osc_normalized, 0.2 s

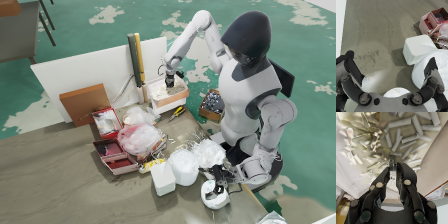R 297 -430 185, 12 2 -99, -21 98 0, 12. L 457 347 294, 92 -25 -30, -26 -97 0, 121. Camera 718 625 1186, -24 -62 -74, -93 38 -2

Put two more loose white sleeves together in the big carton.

[-0.006, -0.005, -0.007, -0.002, 0.005, 0.000, 0.92, 0.000, 0.000, 0.000, 0.000, 0.000, 0.000, -1.00]
